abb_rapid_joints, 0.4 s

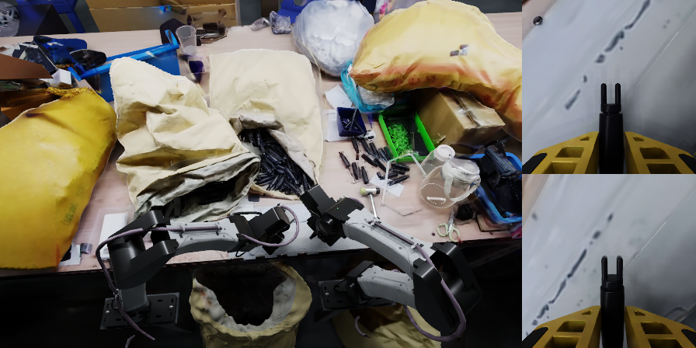R joints 31 66 34 -47 12 84, 188 -234 56, 27 -7 -96, -78 -60 -17, 14. L joints -68 109 64 -15 -8 -14, 189 -90 35, 32 -40 -86, -78 -62 0, 15. Camera -130 -25 922, 52 -4 -85, -8 -100 0
T_ROB_R: MoveAbsJ [31.3,65.7,34.0,-47.0,12.1,83.7], vmax, fine, tool0;
T_ROB_R: g_MoveTo 13.7;
T_ROB_L: MoveAbsJ [-68.1,109.4,64.1,-14.9,-7.8,-14.4], vmax, fine, tool0;
T_ROB_L: g_MoveTo 14.8;

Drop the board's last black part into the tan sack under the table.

T_ROB_R: MoveAbsJ [61.5,60.9,32.1,-40.6,12.0,90.5], vmax, fine, tool0;
T_ROB_R: g_MoveTo 0.0;
T_ROB_L: MoveAbsJ [-70.7,79.1,37.6,-16.2,-5.6,-34.6], vmax, fine, tool0;
T_ROB_L: g_MoveTo 0.0;
